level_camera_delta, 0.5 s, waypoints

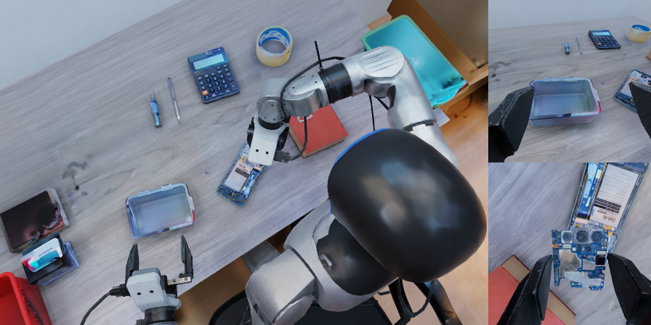R 46 710 260, -5 98 -21, -97 0 24, 49. L -155 630 42, -14 24 96, 99 -6 16, 82. Camera 791, 0 95 30, 100 0 0

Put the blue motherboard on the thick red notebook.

R587506536499441500484 L500500500500500500500
